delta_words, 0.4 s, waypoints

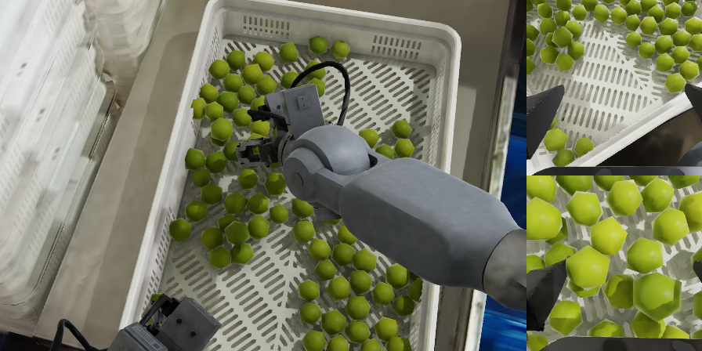R 20 1052 585, -18 80 57, 96 1 29, 98. L -51 940 258, 45 72 53, 75 1 -66, 97. Camera 1101, 0 90 44, 100 0 0

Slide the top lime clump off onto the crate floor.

R right 6 away 10 tipaway 1 cw 1 L right 0 tipaway 0 open 1
